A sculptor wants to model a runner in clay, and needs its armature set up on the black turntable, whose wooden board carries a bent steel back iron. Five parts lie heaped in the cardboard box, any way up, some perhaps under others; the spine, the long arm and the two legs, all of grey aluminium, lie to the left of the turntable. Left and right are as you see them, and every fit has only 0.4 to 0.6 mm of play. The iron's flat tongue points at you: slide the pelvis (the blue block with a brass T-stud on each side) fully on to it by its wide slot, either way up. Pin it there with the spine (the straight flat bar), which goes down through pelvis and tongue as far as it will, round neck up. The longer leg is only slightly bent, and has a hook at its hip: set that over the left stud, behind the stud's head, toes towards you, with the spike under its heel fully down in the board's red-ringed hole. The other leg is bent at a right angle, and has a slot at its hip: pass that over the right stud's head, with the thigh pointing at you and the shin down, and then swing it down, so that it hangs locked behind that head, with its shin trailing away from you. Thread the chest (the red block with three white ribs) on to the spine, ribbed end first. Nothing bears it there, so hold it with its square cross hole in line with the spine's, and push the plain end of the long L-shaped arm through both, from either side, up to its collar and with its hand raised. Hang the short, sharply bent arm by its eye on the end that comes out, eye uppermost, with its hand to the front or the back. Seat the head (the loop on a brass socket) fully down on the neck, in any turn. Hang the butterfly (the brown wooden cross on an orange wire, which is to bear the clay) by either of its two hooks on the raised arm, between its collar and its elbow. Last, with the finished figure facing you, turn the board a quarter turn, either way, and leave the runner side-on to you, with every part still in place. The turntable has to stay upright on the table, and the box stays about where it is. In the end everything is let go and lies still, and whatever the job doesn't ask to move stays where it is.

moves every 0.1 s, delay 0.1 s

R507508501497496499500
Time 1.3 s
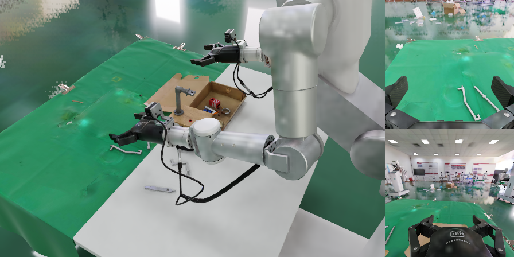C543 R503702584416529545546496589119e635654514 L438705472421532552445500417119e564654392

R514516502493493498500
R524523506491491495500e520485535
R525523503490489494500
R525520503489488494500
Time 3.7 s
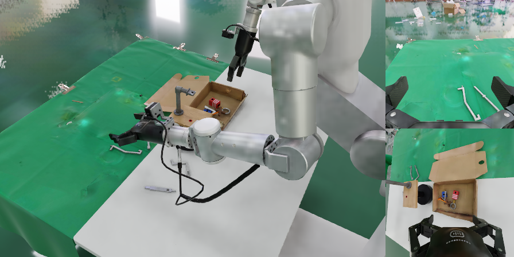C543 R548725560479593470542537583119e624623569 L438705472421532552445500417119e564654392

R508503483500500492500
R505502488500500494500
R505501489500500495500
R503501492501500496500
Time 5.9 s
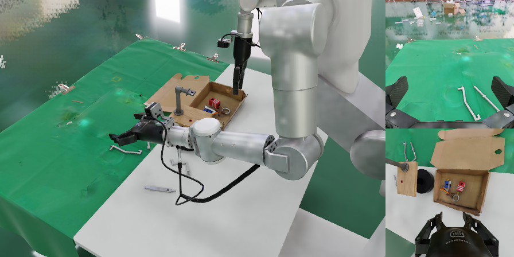C543 R552727550496596472528528592064e616625569 L438705472421532552445500417119e564654392

R493500497502482505460
R494500497502481505473
R494500497502482504486
R493500497502482504500
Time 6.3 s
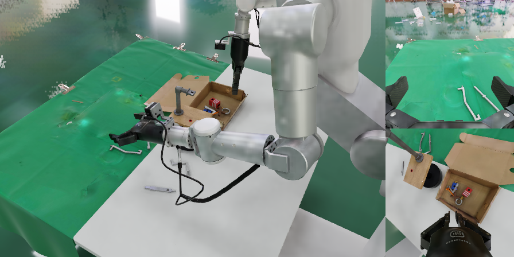C543 R549727549496596474501526597018e613625570 L438705472421532552445500417119e564654392

R493500497502481504500e491496503
R494500497502481504500e491495503
R492499497502481504500
R492499496502481504500
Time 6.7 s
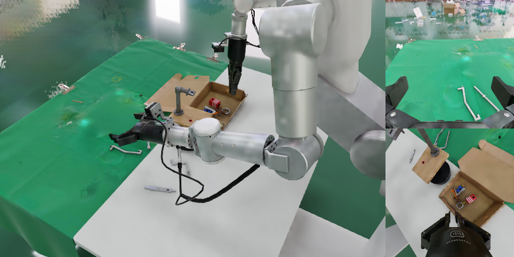C543 R547727549497597476473523594016e610624570 L438705472421532552445500417119e564654392

R491499496502482503500
R492499496502482503500
R490499495502481503500
R490499496502481503500
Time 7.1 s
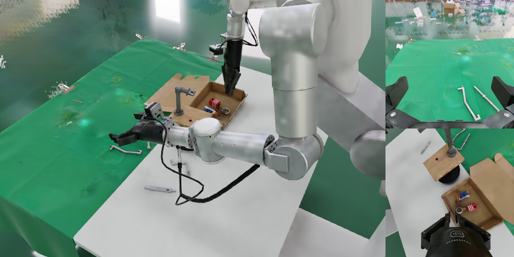C543 R543726547498598478448518583016e605625570 L438705472421532552445500417119e564654392

R488499495501481502500
R489499497502482502500
R487499496502482502500e482495500
R488499496502481502500e481495500
